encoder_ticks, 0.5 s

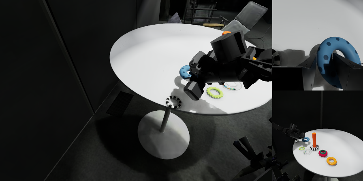R joints 21 127 83 1 14 -18, 544 169 70, 75 4 -65, 37 -85 38, 24. Camera 275 527 407, 63 -29 -72, -43 -90 -1
2291,3487,2989,2063,2205,1849,24

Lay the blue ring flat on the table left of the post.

2293,3554,2959,2157,2205,1848,16
